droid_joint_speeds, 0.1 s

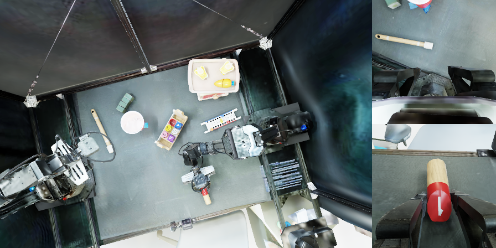R joints -1 35 23 74 75 -147, -198 -112 30, -93 -9 -36, -10 100 -1, 25. L joints 19 -32 27 1 89 -5, 74 279 253, 4 -9 -100, -92 -39 0, 45. Camera 41 -83 1002, 9 -3 -100, -25 -97 0

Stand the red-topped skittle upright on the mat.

[0.09, -0.62, -0.02, -0.64, -0.47, 0.86, 1.00, 0.00, 0.00, 0.00, 0.00, 0.00, 0.00, 0.24]
